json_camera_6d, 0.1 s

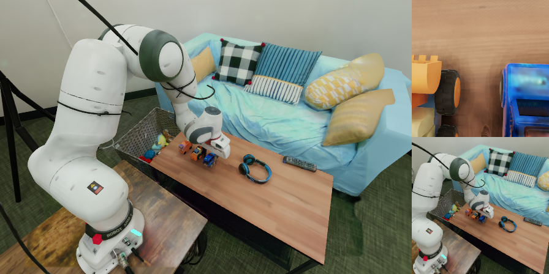R 23 131 971, 0 69 73, 82 42 -40, 65. Camera 820, 0 -68 -73
{"arm": {"position": [0.023, 0.131, 0.971], "rotation": [0.579, -0.590, 0.562, 0.815, 0.422, -0.396], "gripper": 0.065}}

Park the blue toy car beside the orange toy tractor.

{"arm": {"position": [0.022, 0.130, 0.968], "rotation": [0.576, -0.592, 0.564, 0.817, 0.420, -0.394], "gripper": 0.066}}
